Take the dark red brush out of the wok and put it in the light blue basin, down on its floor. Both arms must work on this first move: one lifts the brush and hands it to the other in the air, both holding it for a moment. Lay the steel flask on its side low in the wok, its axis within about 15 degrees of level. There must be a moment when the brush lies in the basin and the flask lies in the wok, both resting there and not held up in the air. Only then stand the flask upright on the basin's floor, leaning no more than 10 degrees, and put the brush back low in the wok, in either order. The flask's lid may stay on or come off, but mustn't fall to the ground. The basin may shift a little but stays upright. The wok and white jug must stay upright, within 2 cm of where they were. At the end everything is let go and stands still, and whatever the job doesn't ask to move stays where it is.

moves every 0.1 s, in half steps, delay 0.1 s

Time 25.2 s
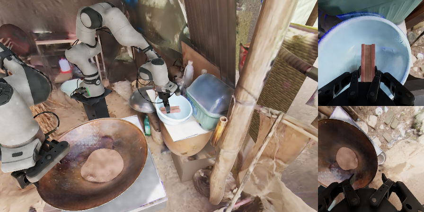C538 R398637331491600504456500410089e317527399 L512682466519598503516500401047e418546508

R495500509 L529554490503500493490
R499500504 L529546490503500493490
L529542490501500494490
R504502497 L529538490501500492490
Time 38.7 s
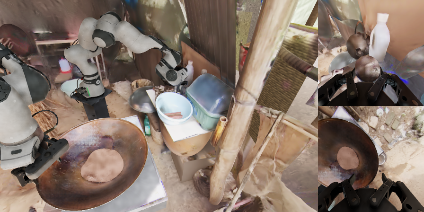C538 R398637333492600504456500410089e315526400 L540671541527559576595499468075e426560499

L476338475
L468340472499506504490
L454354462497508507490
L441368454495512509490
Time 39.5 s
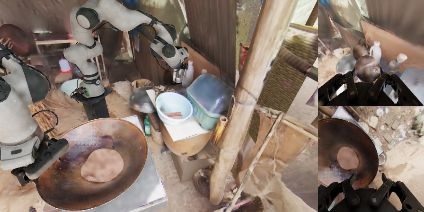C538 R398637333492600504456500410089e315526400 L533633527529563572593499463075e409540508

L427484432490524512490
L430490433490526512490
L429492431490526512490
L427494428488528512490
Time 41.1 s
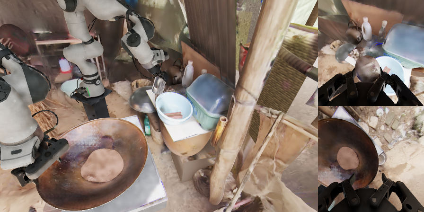C538 R398637333492600504456500410089e315526400 L501631484538581545573504432075e389527521

L436510422482526515490
L436510420482526517490
L438512418484528516490
L440512422484528516490
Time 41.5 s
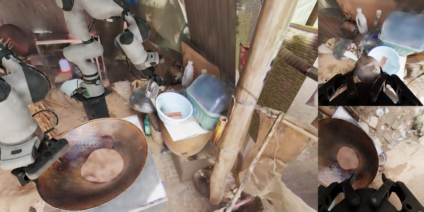C538 R398637333492600504456500410089e315526400 L493632473536586536566504425075e387527522

L440514422484528516490
L438516420484528518490
L442514423484526516490
L442516421484526518490
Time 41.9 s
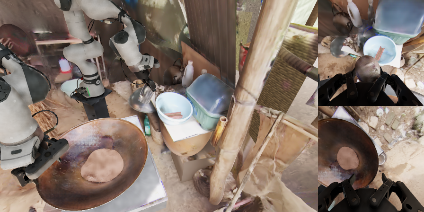C538 R398637333492600504456500410089e315526400 L484634461532591528557506418075e386527521

L442518419484528518490
L446518423486526518490
L450520418486526518490
L451522414486526518490
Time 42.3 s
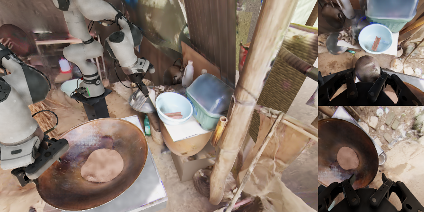C538 R398637333492600504456500410089e315526400 L475636451525595520547506412075e385527520

L457522415486526518490
L461524411488526518490
L463524408488526518490
L467522410488526516490
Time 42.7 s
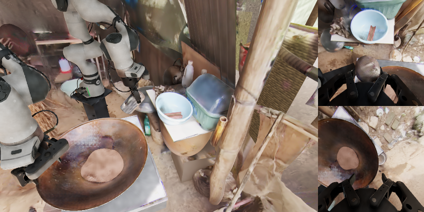C538 R398637333492600504456500410089e315526400 L466639440517598513537506407075e385527518

L466526408488524516490
L466528408488524516490
L469530412488522516490
L469536412488520518490
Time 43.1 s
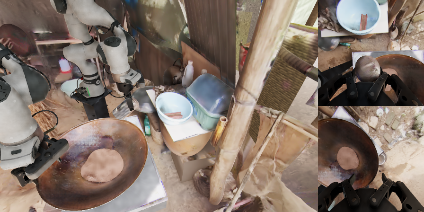C538 R398637333492600504456500410089e315526400 L457643429508599508526505404075e386529513

L469540412489520520490
L472542417490518518490
L474548419493516519490
L472552421493516519490
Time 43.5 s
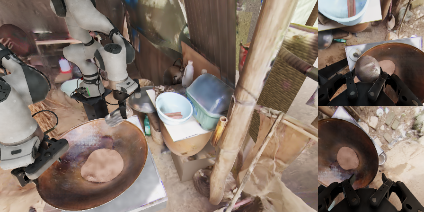C538 R398637333492600504456500410089e315526400 L450648418498600503518503402075e388532506

L475552425493514521490
L478558428493512521490
L480564430493510523490
L482562434495510521490
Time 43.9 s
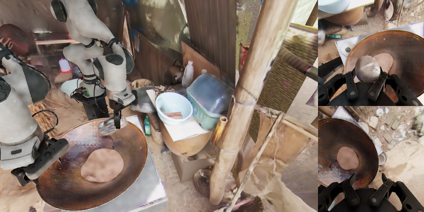C538 R398637333492600504456500410089e315526400 L443655408488599501511502401075e391537498

L483568436495508523490
L483572436495506523490
L485572439495506523490
L485576439495504523490
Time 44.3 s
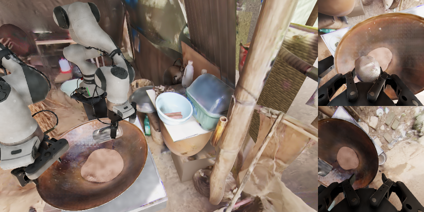C538 R398637333492600504456500410089e315526400 L437664400476597500508502400075e395544490

L485580438495504523490
L487578441495504521490
L485580439495504523490
L483582440495504523490
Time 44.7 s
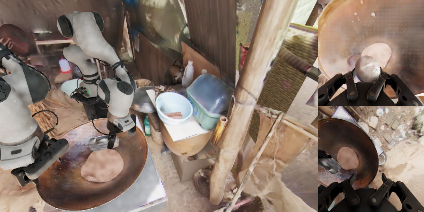C538 R398637333492600504456500410089e315526400 L432675393466594499507502400075e400552483

L485578441495504523490
L488584443497504521490
L492584447497504519490
L498572456496502515490
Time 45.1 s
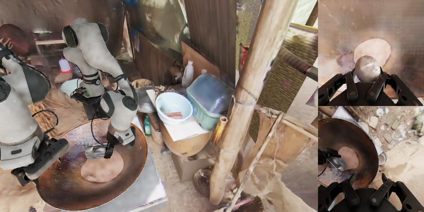C538 R398637333492600504456500410089e315526400 L427685386456590500505502400075e405563477

L503568465495502511490
L506560475495502507490
L510554482497502505490
L508542487
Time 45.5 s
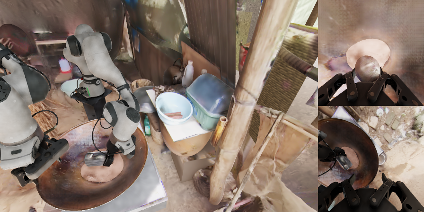C538 R398637333492600504456500410089e315526400 L425694382451587499504502400075e408573473

L509538491
L509534495
L510532497
L512534496
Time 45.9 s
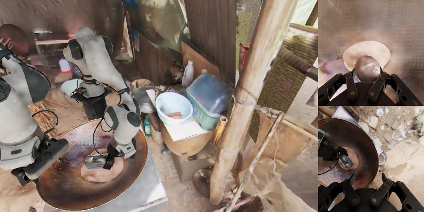C538 R398637333492600504456500410089e315526400 L425698381450587500504502400075e409577472

L512534496
L512536496
L510532497
L510526497
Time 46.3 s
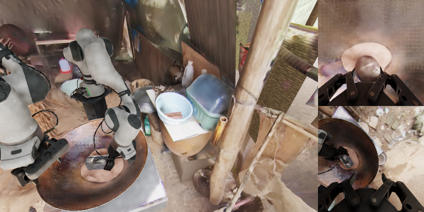C538 R398637333492600504456500410089e315526400 L425700381450587500504502400075e409579471

L512520496
L512516496
L512516496
L510516497
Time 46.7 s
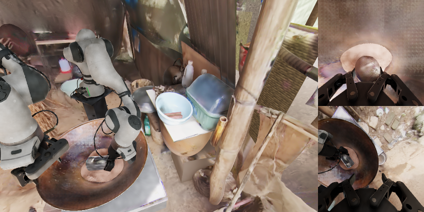C538 R398637333492600504456500410089e315526400 L425701381450586500504502400075e410580471

L510514499
L508510497
L506504499
hold
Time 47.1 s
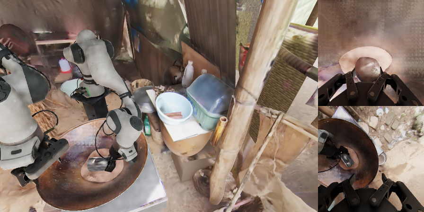C538 R398637333492600504456500410089e315526400 L426703381449586499504501400075e410581471

hold
hold
hold
hold
hold
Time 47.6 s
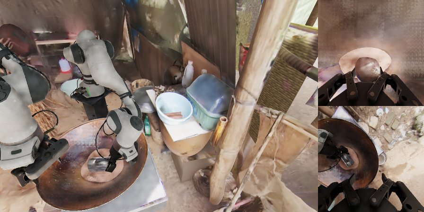C538 R398637333492600504456500410089e315526400 L426703381450586498504500400075e410581470

hold
hold
hold
hold
L500498502500498502515
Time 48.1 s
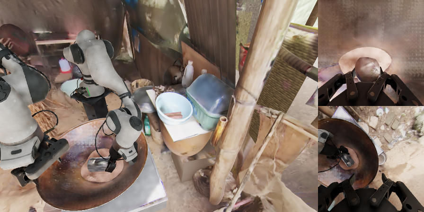C538 R398637333492600504456500410089e315526400 L426703380450587499504500400075e410581470

L498498502500500502515
L498498502500500500515
L498498502500500500508
hold
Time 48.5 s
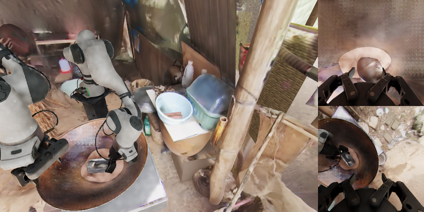C538 R398637333492600504456500410089e315526400 L426703380450587498504500400089e410581470

L499502504
L497502505
L497504505
L497504505
L497504505
L499502504
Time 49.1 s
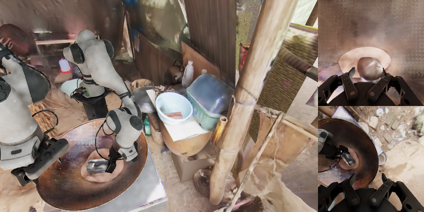C538 R398637333492600504456500410089e315526400 L426703380450587498504500400089e410581470

L498472502
L500440502
L500416502
L506398511
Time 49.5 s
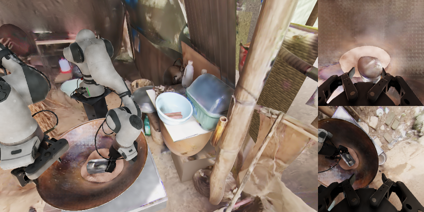C538 R398637333492600504456500410089e315526400 L426700380450587498504500400089e409579471

L509392521504498497500
L514398530503496495500
L527408545505494491500
L536414555506494487500
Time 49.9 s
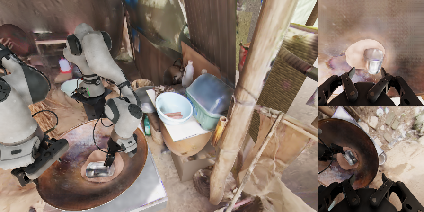C538 R398637333492600504456500410089e315526400 L428686380452587496505498400089e408570474

L541422561508494487500
L545424562508494485500
L545426562508494483500
L545428560508494483500
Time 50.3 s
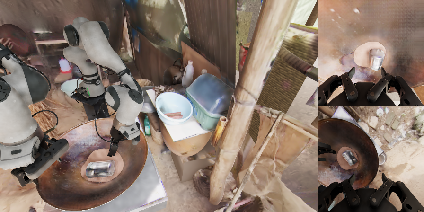C538 R398637333492600504456500410089e315526400 L434674386457590496507499400089e406560480

L547430562505492481500
L552434563505492481500
L553438561505492479500
L558444562505494479500
